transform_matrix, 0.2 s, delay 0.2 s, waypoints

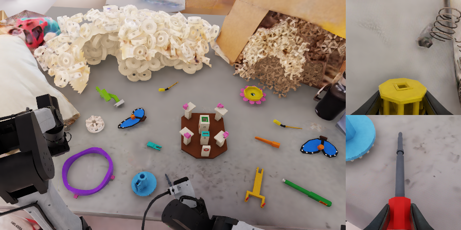R 163 -2 46, 61 35 -71, 50 -86 1, 19. L 297 455 29, 8 37 -92, 76 58 30, 40. Camera -66 -12 752, 62 8 -78, 13 -99 0
right matrix: 0.613 0.504 0.608 0.163 0.363 -0.864 0.349 -0.002 0.702 0.007 -0.713 0.046; gripper: 0.019
left matrix: -0.647 0.758 0.077 0.297 0.724 0.580 0.374 0.455 0.239 0.297 -0.924 0.029; gripper: 0.040

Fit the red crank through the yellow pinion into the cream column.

right matrix: 0.614 0.386 0.689 0.182 0.233 -0.922 0.309 -0.025 0.755 -0.029 -0.656 0.070; gripper: 0.000
left matrix: -0.546 0.827 0.133 0.308 0.802 0.470 0.369 0.413 0.243 0.308 -0.920 0.074; gripper: 0.000
